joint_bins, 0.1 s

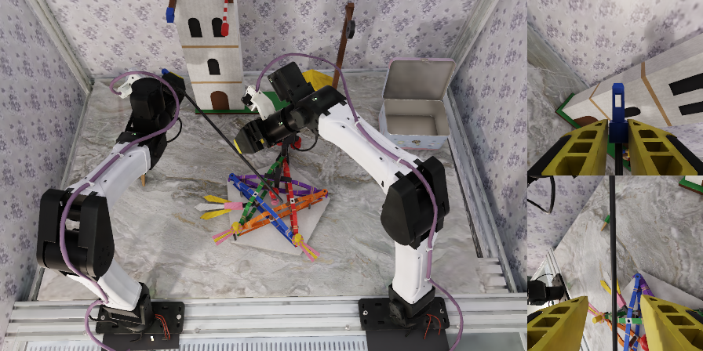R joints 34 112 104 -48 -34 5, 349 49 212, 6 72 -69, 66 -54 -51, 49. L joints -12 95 64 14 -6 -60, 509 229 243, 96 -7 -27, 19 -54 82, 16. Camera -152 2 953, 49 1 -87, -1 -100 -2

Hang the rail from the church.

129 129 128 130 128 128 134 128 128 128 128 128 128 0
